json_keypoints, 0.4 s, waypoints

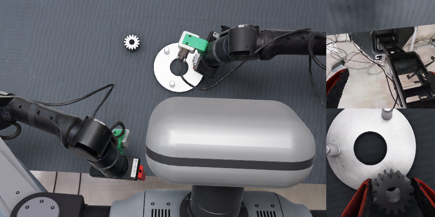R 386 -23 57, 12 32 -94, 93 -37 -1, 42. L 81 164 107, -30 -20 -93, -5 -97 23, 86. Camera 100 71 1082, 15 0 -99, 2 -100 0
{"right": {"points": [371.0, -61.2, 169.3, 357.0, -11.1, 56.8, 414.6, -34.4, 56.4]}, "left": {"points": [116.6, 188.5, 218.7, 77.9, 112.7, 119.0, 83.4, 215.3, 94.8]}}

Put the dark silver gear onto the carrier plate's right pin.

{"right": {"points": [370.0, -59.9, 162.6, 375.6, -18.1, 49.8, 394.2, -25.5, 49.8]}}
